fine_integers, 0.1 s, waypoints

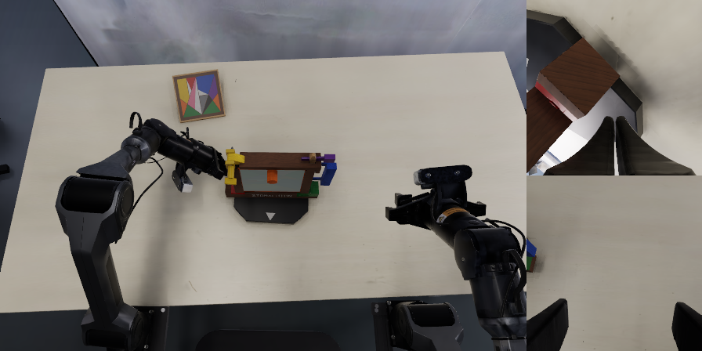R 219 -291 238, 59 -1 -81, 2 -100 3, 69. L 364 90 47, -16 -69 -71, 72 40 -56, 0. Camera 7 6 907, 37 0 -93, -3 -100 -1
21853,-29072,23763,29714,481,9611,6913,36396,9034,4682,11921,24951,-11148,0

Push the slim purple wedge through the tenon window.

25581,-24664,24481,28373,5966,11852,6993,36396,8935,4626,12119,24889,-11090,0
